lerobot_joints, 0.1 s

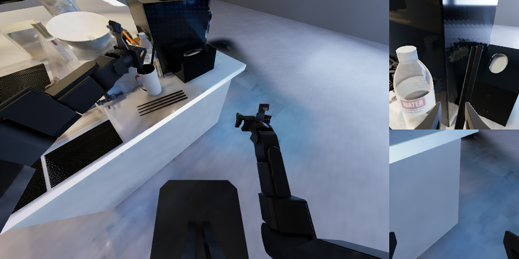R joints 5 5 -2 -106 -6 0 32, 552 -237 15, 94 0 -35, -1 -100 -1, 99. L joints 51 -44 -51 80 62 3 -10, 758 259 210, 92 -37 -12, -37 -93 0, 22. Torso joints 100. Base. Camera 217 27 451, 50 0 -87, 0 -100 0
{"right_j1.pos": 4.8, "right_j2.pos": 5.1, "right_j3.pos": -2.3, "right_j4.pos": -106.1, "right_j5.pos": -6.1, "right_j6.pos": 0.2, "right_j7.pos": 31.9, "right_grip.pos": 99, "left_j1.pos": 51.0, "left_j2.pos": -44.4, "left_j3.pos": -51.0, "left_j4.pos": 79.8, "left_j5.pos": 61.9, "left_j6.pos": 3.1, "left_j7.pos": -10.4, "left_grip.pos": 22, "t1.pos": 100.0, "forward.pos": 0.0, "left.pos": 0.0, "turn_left.pos": 0.0}

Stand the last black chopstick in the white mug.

{"right_j1.pos": 4.8, "right_j2.pos": 5.1, "right_j3.pos": -2.3, "right_j4.pos": -106.1, "right_j5.pos": -6.1, "right_j6.pos": 0.2, "right_j7.pos": 31.9, "right_grip.pos": 99, "left_j1.pos": 50.9, "left_j2.pos": -48.9, "left_j3.pos": -51.8, "left_j4.pos": 85.3, "left_j5.pos": 62.6, "left_j6.pos": 3.5, "left_j7.pos": -15.5, "left_grip.pos": 23, "t1.pos": 100.0, "forward.pos": 0.0, "left.pos": 0.0, "turn_left.pos": -0.1}
